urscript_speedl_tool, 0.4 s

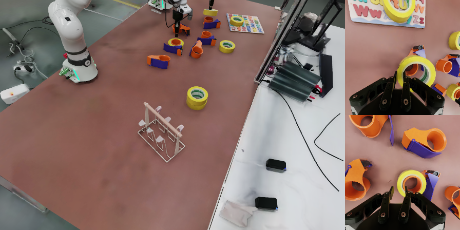R 82 797 1341, 1 100 -8, -8 -8 -99, 40. L 374 776 1725, -2 96 -29, -9 -29 -95, 21. Camera 873, 5 80 60, 100 -6 0

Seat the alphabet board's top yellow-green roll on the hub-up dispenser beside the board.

speedl(in_tool([0.007, 0.023, -0.101, 0.00, 0.00, 0.01]), a=5) # right
rq_move(141) # right
speedl(in_tool([-0.002, -0.010, 0.032, 0.00, 0.00, 0.03]), a=5) # left
rq_move(255) # left
